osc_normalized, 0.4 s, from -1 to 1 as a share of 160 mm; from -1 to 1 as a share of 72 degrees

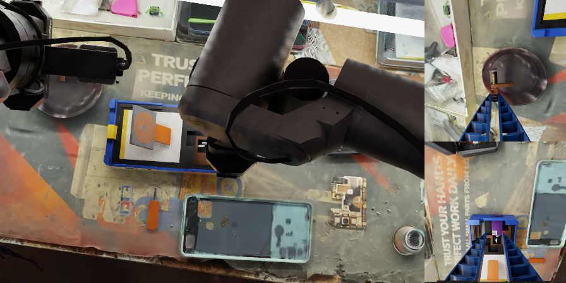R 358 -8 50, 0 0 -100, -100 -8 0, 26. L 427 238 51, 30 0 -95, -95 -7 -30, 9. Camera 206 -12 789, 19 3 -98, 14 -99 0

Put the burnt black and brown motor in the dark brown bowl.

[-0.001, 0.001, 0.001, 0.000, 0.000, 0.000, 0.49, 0.008, 0.000, -0.094, 0.000, 0.000, 0.000, 1.00]
